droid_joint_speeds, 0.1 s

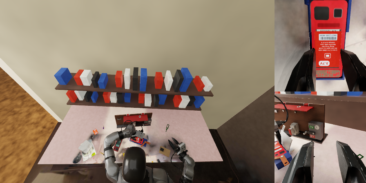R joints 18 -42 -51 -23 55 27 54, 237 -265 182, 84 54 -7, 54 -84 -1, 29. L joints -92 39 -77 2 -22 47 -67, 285 11 42, -8 -26 -96, -96 28 1, 33. Camera -69 12 1021, 70 1 -72, 4 -100 3

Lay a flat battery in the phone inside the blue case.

[0.00, 0.00, 0.00, 0.00, 0.00, 0.00, 0.00, 0.61, 0.01, 0.01, 0.00, 0.02, 0.01, -0.02, 0.00, 0.72]
